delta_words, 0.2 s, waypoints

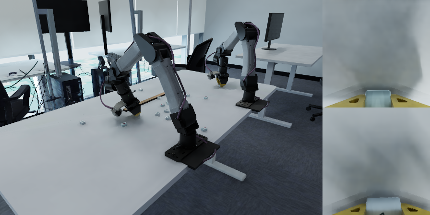R 419 462 1500, 0 100 1, -16 -1 99, 22. L -123 461 1011, 33 92 20, -50 0 87, 15. Camera 476, 0 39 92, 100 0 0

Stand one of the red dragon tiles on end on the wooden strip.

R left 1 up 10 near 1 tipaway 1 cw 1 close 14 L right 1 up 24 tipaway 3 tipleft 3 close 6
